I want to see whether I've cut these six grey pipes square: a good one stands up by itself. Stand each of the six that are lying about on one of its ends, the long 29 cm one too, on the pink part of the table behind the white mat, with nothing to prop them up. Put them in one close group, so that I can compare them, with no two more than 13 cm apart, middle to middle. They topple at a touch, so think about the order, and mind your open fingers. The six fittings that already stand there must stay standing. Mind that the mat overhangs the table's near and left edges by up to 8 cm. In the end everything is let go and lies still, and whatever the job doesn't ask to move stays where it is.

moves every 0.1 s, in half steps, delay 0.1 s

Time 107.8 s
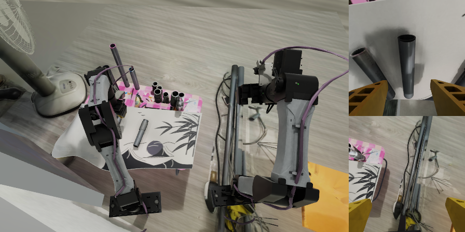C561 R567649350499586552600499503094 L426710365499599485598498480056

hold
L494520516509500502500
L489540531515500505500
L491564523511500504500
L494576516507500502500
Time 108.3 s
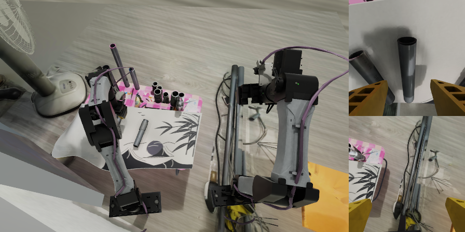C561 R567649350499586552600499503094 L426714365499599487598498480056

L496570507502500501492
L497562503500500500492
L495538505502500500484
L496518509504500501488
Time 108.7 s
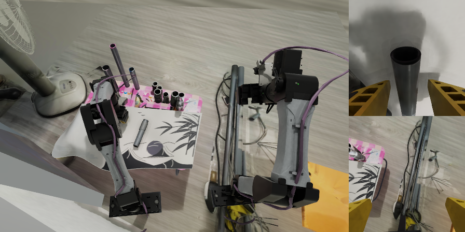C561 R567649350499586552600499503094 L427724364499599485598498480044

L495508512504500501460
L496504509504500501462
L502486491498500499474
L507470476489500496474
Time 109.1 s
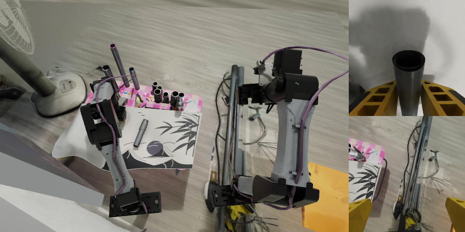C561 R567649350499586552600499503094 L426724365499599486598498480027

L503430522518498498474
L495392575551494500490
L490354603591490503490
L491320609618486503490
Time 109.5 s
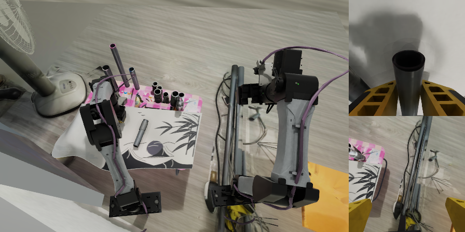C561 R567649350499586552600499503094 L426718368499600495598500481027

L496314596628482502490
L498322595630482502490
L501344600630484500490
L502350602630484500490
